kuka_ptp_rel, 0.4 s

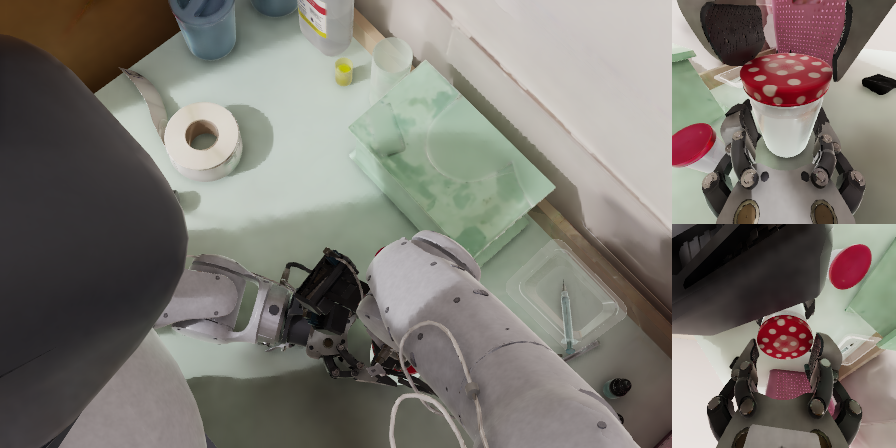R joints 37 -81 -58 -108 -3 -17 34, 337 -104 124, 1 0 -100, 97 23 1, 74. L joints 87 -85 -52 -73 98 -15 25, 336 -104 59, 57 -82 -5, -82 -57 -1, 76. Camera 165 -180 1105, 20 23 -95, 76 -65 0

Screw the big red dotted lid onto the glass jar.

R: PTP_REL {A1 -3.20, A2 3.67, A3 3.80, A4 0.91, A5 22.35, A6 20.06, A7 7.91}
R: GRIP(71.4)
L: GRIP(35.3)
